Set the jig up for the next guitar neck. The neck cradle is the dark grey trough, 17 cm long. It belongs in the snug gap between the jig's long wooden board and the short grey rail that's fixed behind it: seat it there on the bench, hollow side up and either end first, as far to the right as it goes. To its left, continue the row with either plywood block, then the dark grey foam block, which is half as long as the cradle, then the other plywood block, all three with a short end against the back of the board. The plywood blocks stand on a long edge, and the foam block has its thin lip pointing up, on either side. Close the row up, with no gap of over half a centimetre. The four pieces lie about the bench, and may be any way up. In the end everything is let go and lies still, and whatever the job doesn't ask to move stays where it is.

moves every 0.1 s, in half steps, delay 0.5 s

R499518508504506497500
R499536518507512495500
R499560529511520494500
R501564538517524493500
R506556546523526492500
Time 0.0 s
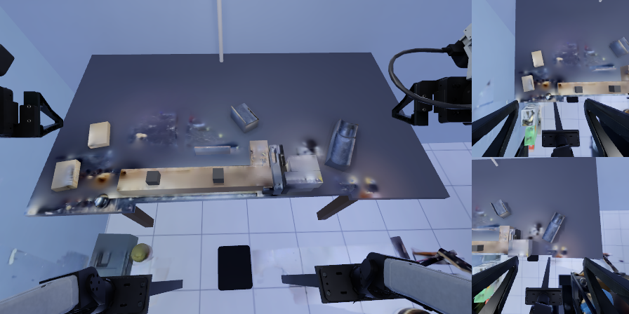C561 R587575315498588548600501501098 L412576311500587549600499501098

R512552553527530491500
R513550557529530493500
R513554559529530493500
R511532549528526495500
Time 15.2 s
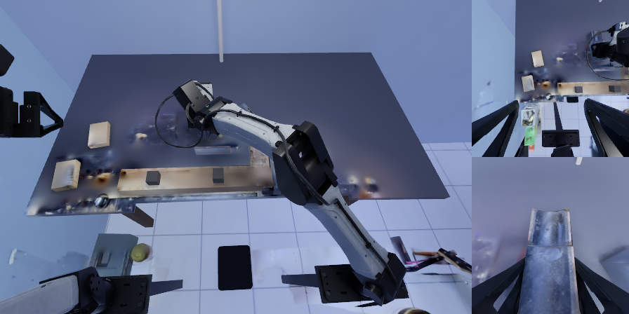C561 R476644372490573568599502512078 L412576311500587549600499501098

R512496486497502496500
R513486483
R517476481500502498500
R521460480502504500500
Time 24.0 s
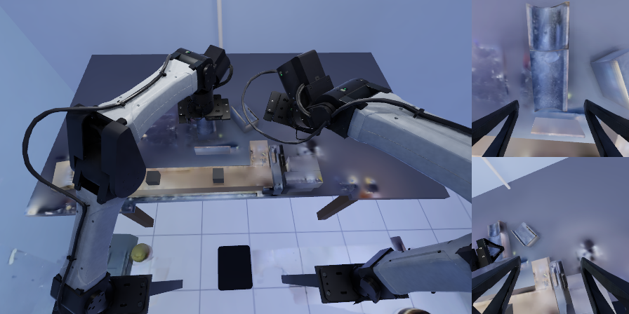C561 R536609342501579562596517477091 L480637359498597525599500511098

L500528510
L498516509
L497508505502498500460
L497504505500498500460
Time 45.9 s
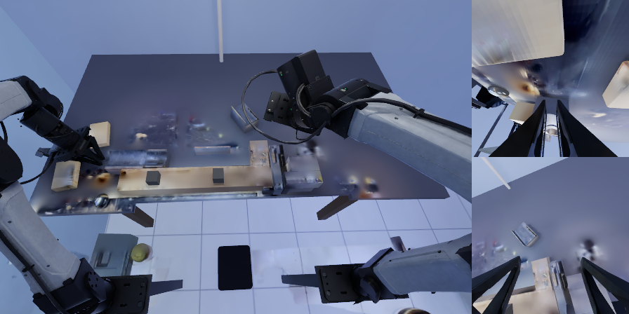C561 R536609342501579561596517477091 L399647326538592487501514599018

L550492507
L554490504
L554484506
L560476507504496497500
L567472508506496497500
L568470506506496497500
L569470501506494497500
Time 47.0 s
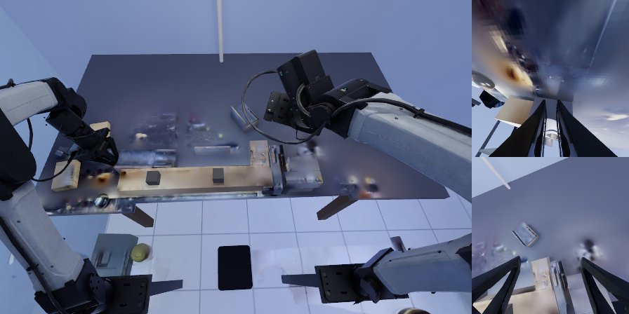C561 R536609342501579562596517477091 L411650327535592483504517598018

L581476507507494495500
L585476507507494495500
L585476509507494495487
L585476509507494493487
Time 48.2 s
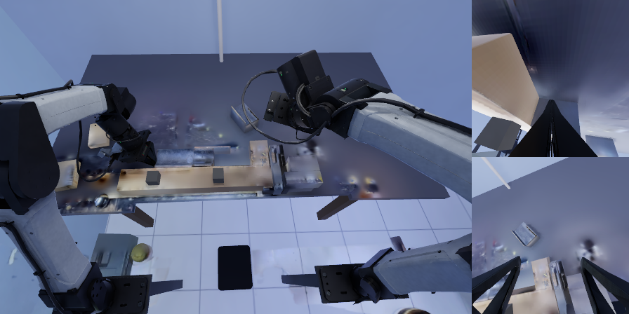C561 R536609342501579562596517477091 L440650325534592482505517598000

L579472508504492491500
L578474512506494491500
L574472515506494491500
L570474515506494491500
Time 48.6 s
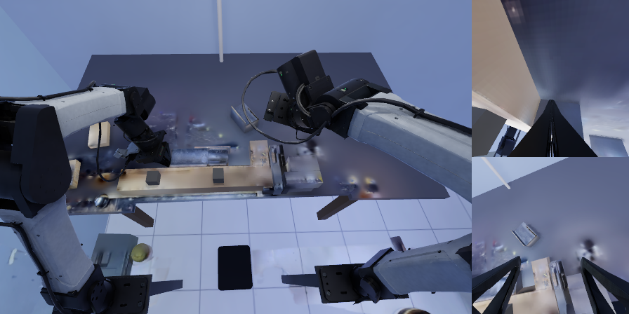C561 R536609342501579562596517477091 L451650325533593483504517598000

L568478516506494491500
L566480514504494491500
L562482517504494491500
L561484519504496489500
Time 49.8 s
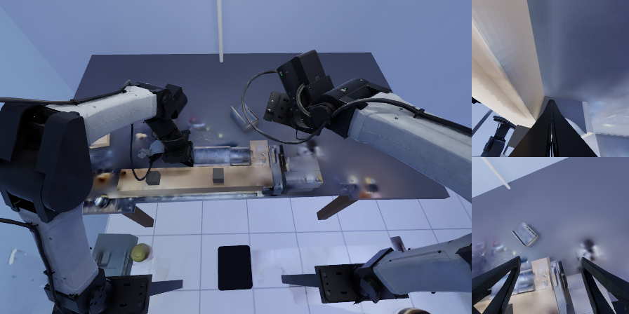C561 R536609342501579562596517477091 L467649324529594482499519598000

L513488528509502482517
L511488526509502484517
L505488526510502486509
L500488524510502488500
L496488521508500490500
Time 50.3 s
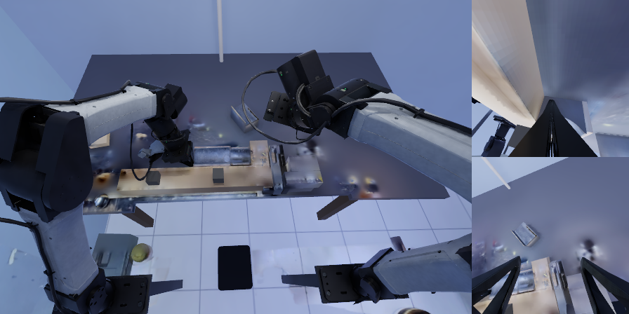C561 R536609342501579562596517477091 L467649324530594482500519598000

L495490517507500493500
L498490513505500493500
L502490510503500493500
L503490507503500495500
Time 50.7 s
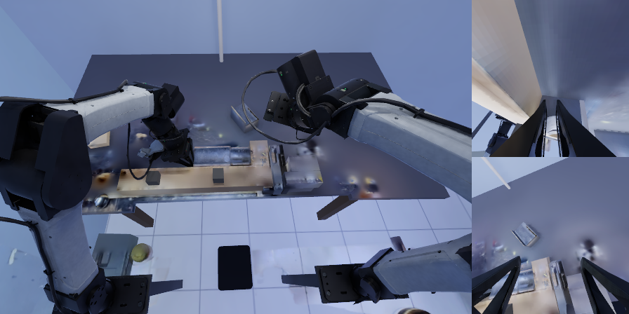C561 R536609342501579562596517477091 L467649326534593483502517598017

L503490507
L503490507
L503490507
L503490507
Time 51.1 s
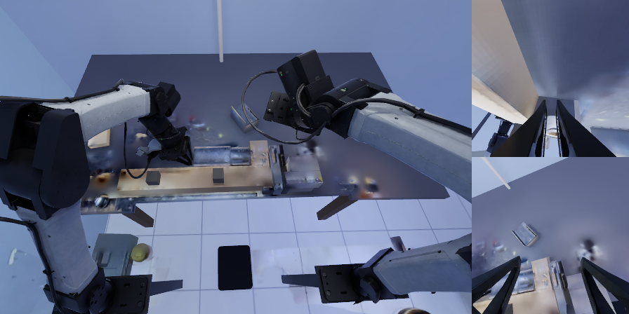C561 R536609342501579562596517477091 L465649327535592485502516599017

L503490507
L503490507
L503492507
L503492506
L501494504
L500496502
L500496502
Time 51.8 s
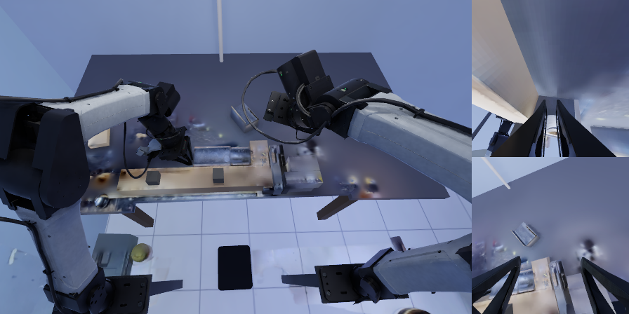C561 R536609342501579562596517477091 L466648327536592485502516599017

L500496502
L500496502
L500496502
L500496502
L500496502
L500496502
L500496502
L500496502
L500496502
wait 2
L495482505499500496500
L489468508499500492500
L471448505494500503500
L454436492491500516500
L435440478488500535500
L416454467486502547500
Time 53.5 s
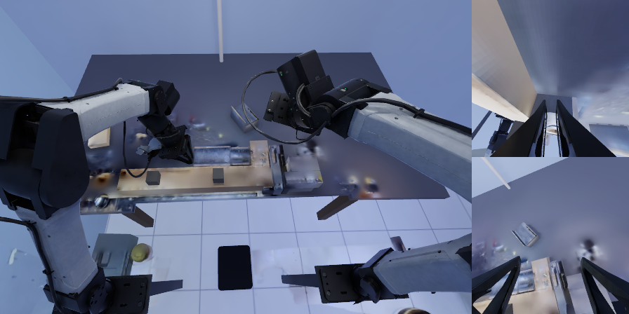C561 R536609342501579562596517477091 L466648328537592486502515599017

L403466459486502556540
L395470461487502559540
L389474464489504563540
L388476466491504563540
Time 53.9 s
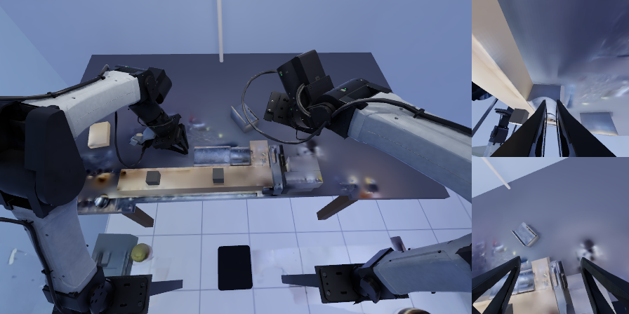C561 R536609342501579562596517477091 L462640333537592488501512599017

L388478468494506564533
L386478468494506564513
L385480471496506566500
L382484469494506566500
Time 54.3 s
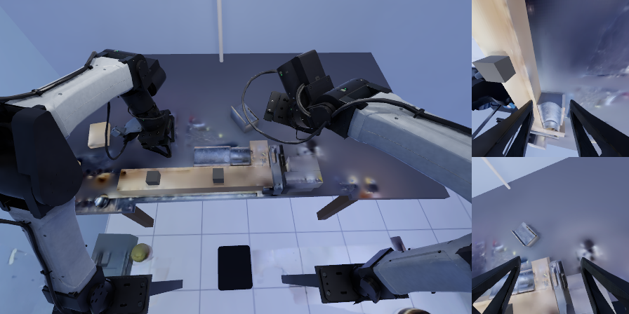C561 R536609342501579562596517477091 L451634330516597485499516599060

L380488467494506566500
L378490468494506566500
L378492470496506568500
L380490476500506567500
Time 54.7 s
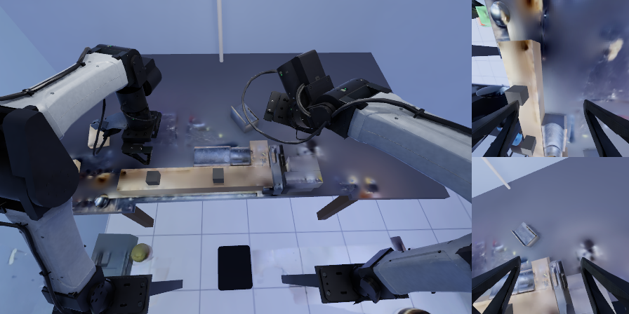C561 R536609342501579562596517477091 L438631328490598484497516599096

L410490488501506551500
L411490492505504550500
L405494493508504551500
L417496489504504546500
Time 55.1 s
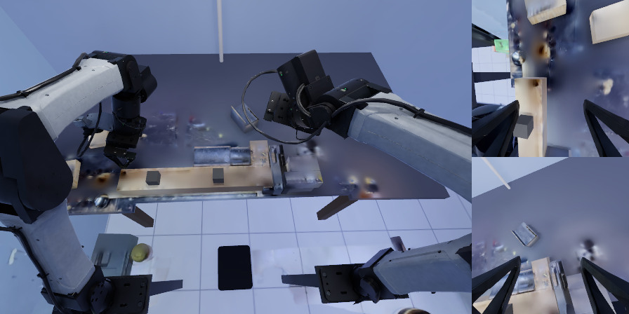C561 R536609342501579562596517477091 L423631325464591483496517598096

L413500492508502545500
L414500496512500544500
L417504493512500543500
L426504495515496538500
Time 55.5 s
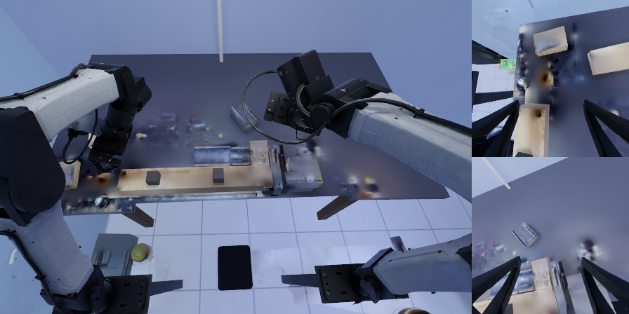C561 R536609342501579562596517477091 L409631322442580483494516598096

L439504499516496532500
L449504501517496525500
L457502500514498522500
L463500499512498520500
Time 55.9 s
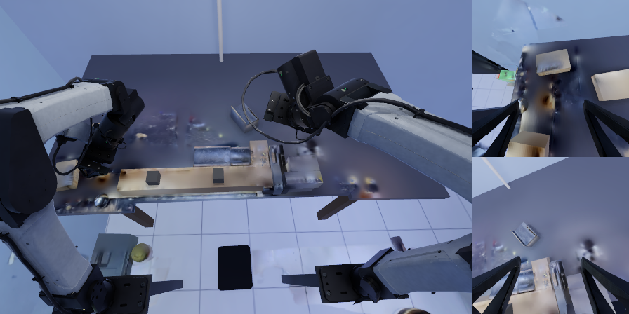C561 R536609342501579562596517477091 L399633320432571484491514599096

L471498499509498517500
L475500497507498515500
L477502494505498513500
L478506492503498514500
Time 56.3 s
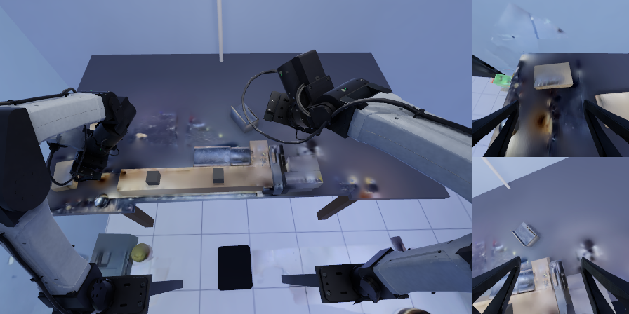C561 R536609342501579562596517477091 L391636319425565485486507599096

L480506491503500514500
L484502491500500512500
L486500490498500513500
L486494492498500513500
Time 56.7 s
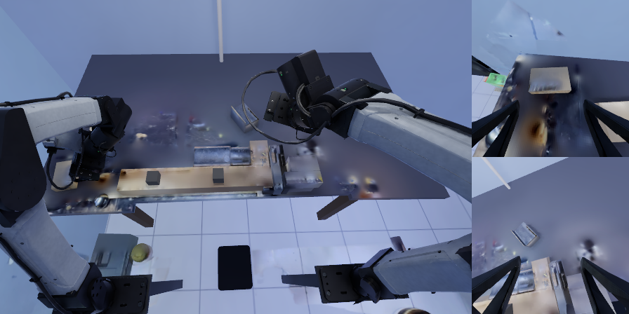C561 R536609342501579562596517477091 L388638320424564487484501599096

L488494492498502513500
L488494492498502511500
L488494490496500511500
L488494488496500511500
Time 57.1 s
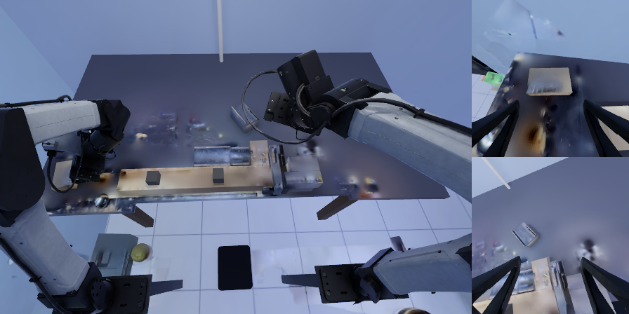C561 R536609342501579562596517477091 L387639319424564488483499599096

L490494488496500511500
L490494490496502511500
L490492490496502511500
L490492490496502511500
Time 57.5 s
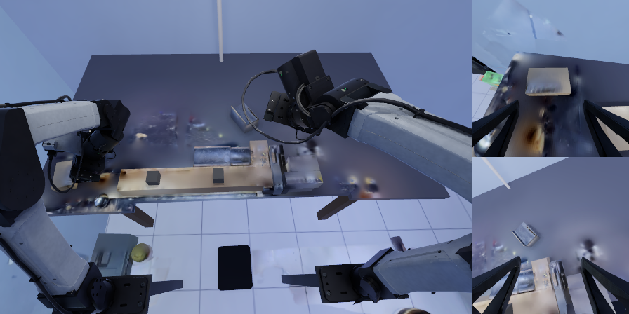C561 R536609342501579562596517477091 L387639320424564488483497598096

L490494488496502511500
L490492488496502511500
L490492488496500511500
L490492490496500511500
L490492490496502511500
L490492490496502511500
L490492490496502511500
L490492490496502511500
L490492490496502511500
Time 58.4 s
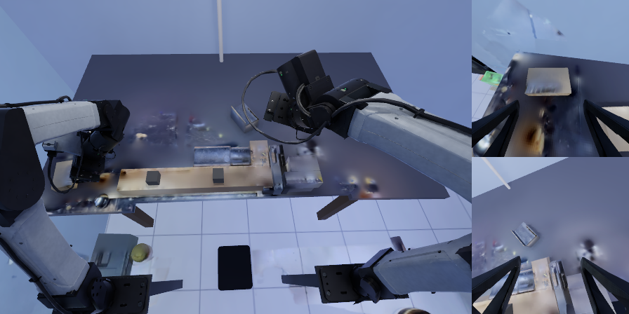C561 R536609342501579562596517477091 L387640320424564488483497598096

L492492489496500509500
L493492495497500507500
L495494497
L497496496
L499496496
L499498496
L493510493
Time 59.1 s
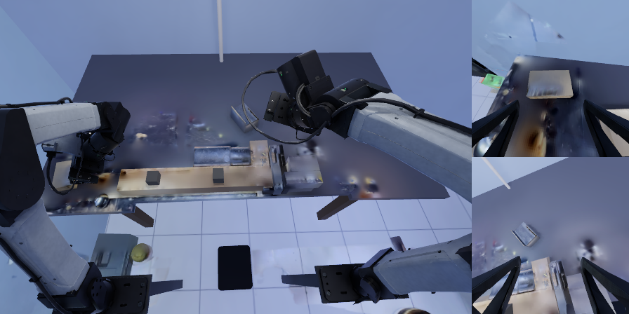C561 R536609342501579562596517477091 L386639319422561488483498599096

L486522492
L486522492
L485526497
L488526500
L487528498
L487530498
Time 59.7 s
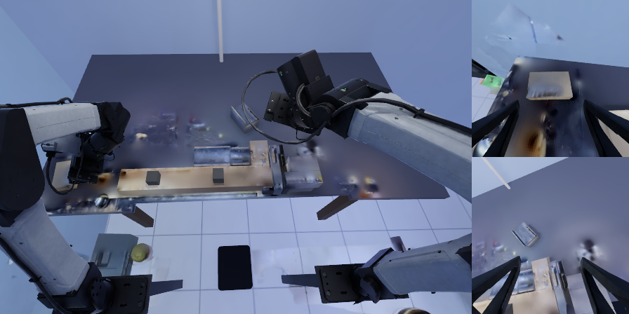C561 R536609342501579562596517477091 L386639319421560488483498599096

L492524499
L494526499
L493530497494500499500
L491534494492500499500
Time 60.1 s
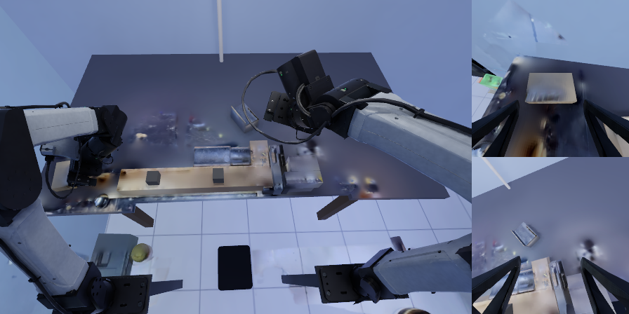C561 R536609342501579562596517477091 L384642318421560488482496598096

L493532493492500499500
L495528493492500499500
L499522494492502499500
L499520494492502499500
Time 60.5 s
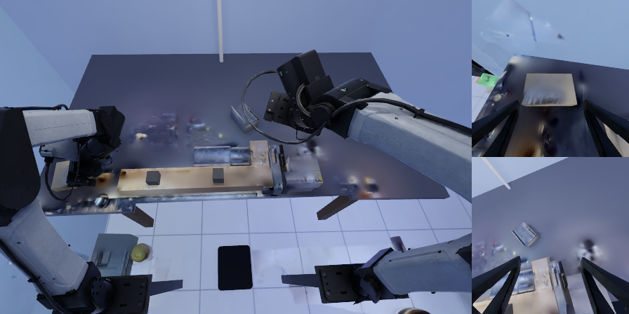C561 R536609342501579562596517477091 L382643318421560489482495598096

L499518494492502499500
L499518494492502499500
L499518494492500499500
L499518494492500499500
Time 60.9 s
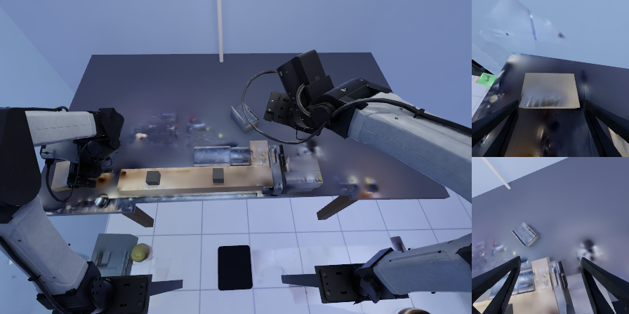C561 R536609342501579562596517477091 L381645318421560489482495598096

L499518494492500499500
L499518494492500499500
L499516494492500499500
L499516494492500499500
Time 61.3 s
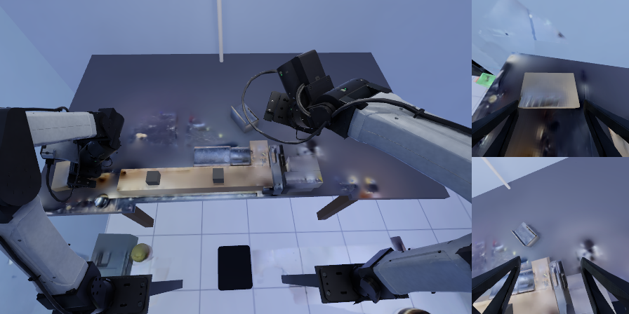C561 R536609342501579562596517477091 L381645318421560489482495598096

L499514494494500499500
L499508496
L499508496
L499508496
L500508498
L500508498
L500508498
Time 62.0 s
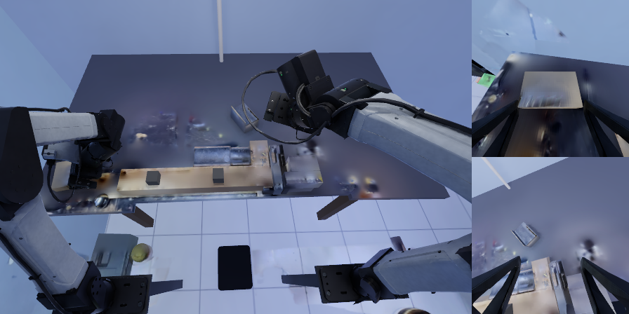C561 R536609342501579562596517477091 L381646318421560488482497598096

L500508498
L502508498
L500508498
L500504498
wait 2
L500502500498502500460
L500502500498502500460
L500502500498500500460
L500502500498500500460
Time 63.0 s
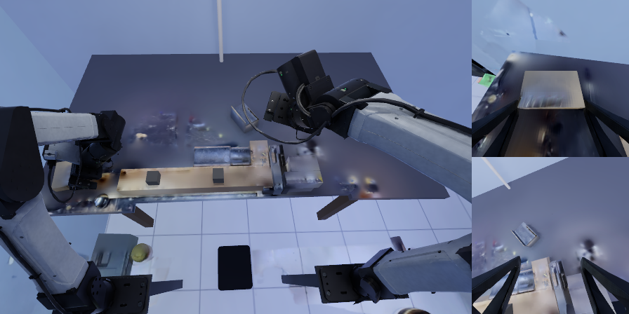C561 R536609342501579562596517477091 L381647317421560487482498598096

L500502500500500500460
hold
hold
hold
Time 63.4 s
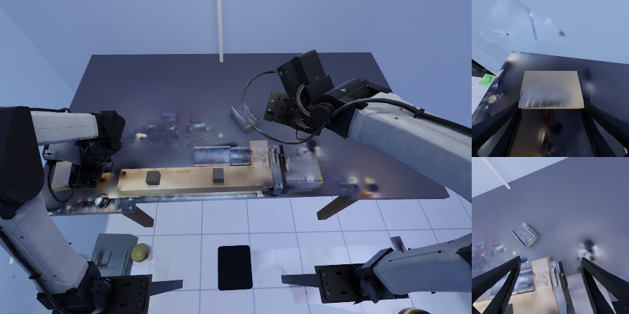C561 R536609342501579562596517477091 L381647317421560487482498598086

hold
L502478500
L502454500
L521426504501502486490
L541402513505502473490
L563396519509504460490
L578410516507506450490
L593436507502508443490
L598454502499508439490
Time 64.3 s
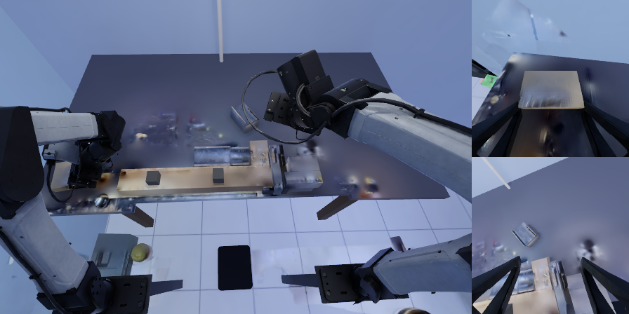C561 R536609342501579562596517477091 L381646317421560486482500598086

L600460502501508439490
L602460503503506438490
L605458507507506438490
L607458508506506436490
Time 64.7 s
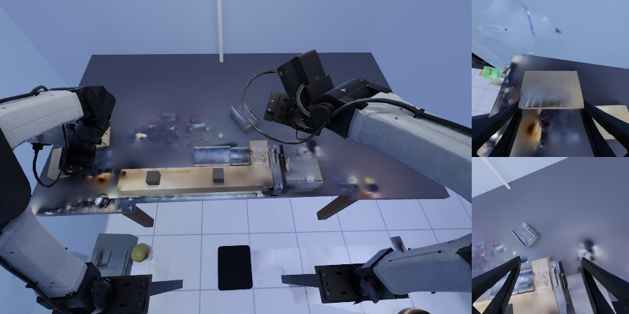C561 R536609342501579562596517477091 L387632322432573491483496598086

L610460510508508435490
L610460510508508435490
L612462512510508435490
L614462513510508435490
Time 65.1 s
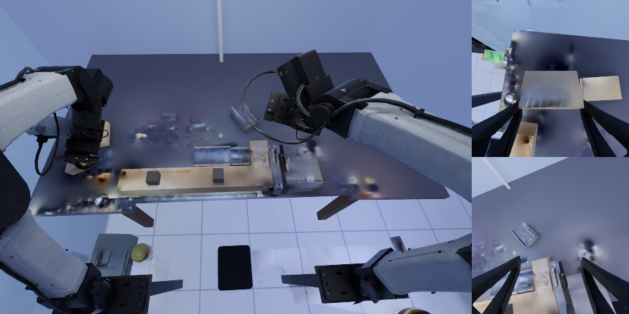C561 R536609342501579562596517477091 L399629324453588492485501599086

L617466515510508435490
L619466516510508435490
L621472518510508433490
L622474520510508433490
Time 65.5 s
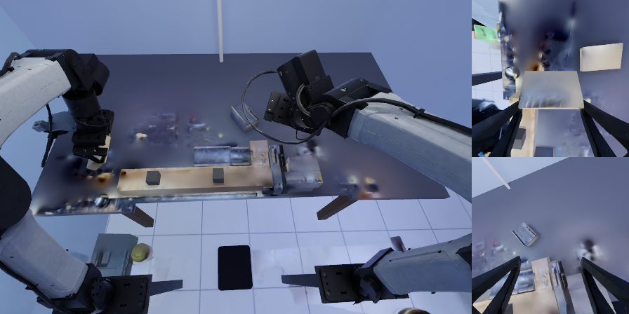C561 R536609342501579562596517477091 L411626327479598495487502599086

L624480524510508433490
L627486529512506433490
L600488526511506447490
L598496522509504450490
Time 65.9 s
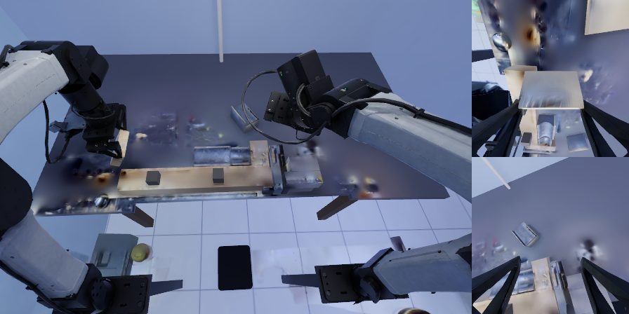C561 R536609342501579562596517477091 L426625330509600499491502600086

L597500521507504450490
L582500515506502458490
L580502516505502462490
L574502515506500466490
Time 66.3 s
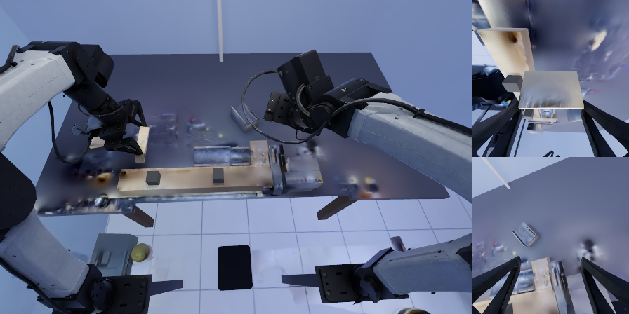C561 R536609342501579562596517477091 L438624332531595502493501600086

L562498515505500471490
L557502512503500475490
L553504511502500477490
L544500506501498482490
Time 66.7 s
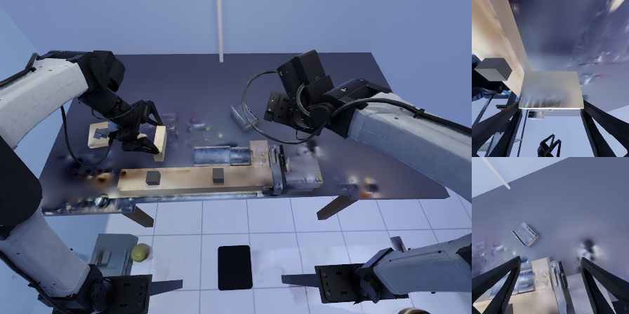C561 R536609342501579562596517477091 L448627334546589503496499600086

L542504504501498484490
L539502503501498484490
L537504503501500484490
L535498504501500484490
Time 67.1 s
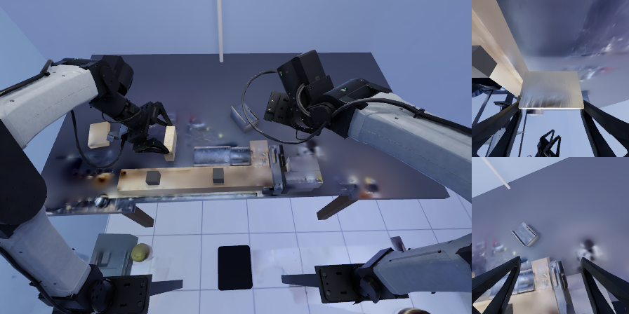C561 R536609342501579562596517477091 L453629335552585504496498600086

L533500504501500486490
L533502500499500486490
L532506498499500486490
L530502498499500486490
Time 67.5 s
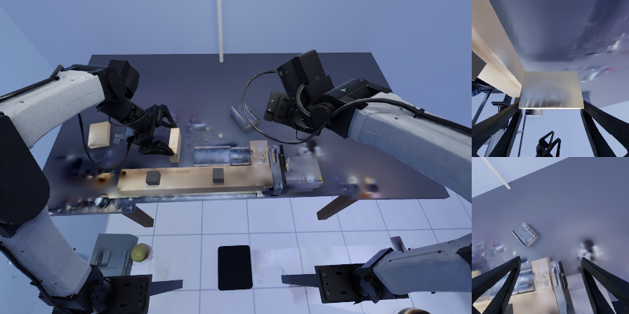C561 R536609342501579562596517477091 L456632335553585504496498600086

L528496499499500486490
L527490503501500486490
L527488501499500486490
L526488499499500486490
